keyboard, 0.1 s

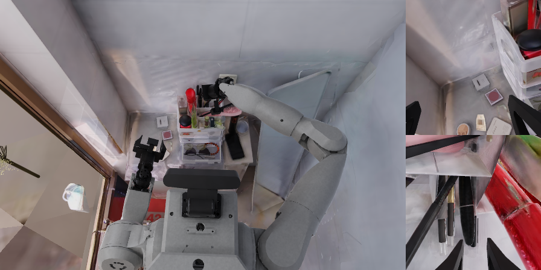R 0 1084 723, -43 82 37, -89 -33 -32, 23. L -236 1101 491, 4 32 95, 94 31 -15, 89. Camera 1413, -1 91 42, 100 1 0

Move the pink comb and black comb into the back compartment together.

R> d11 r7 s9 e2 j2 z5
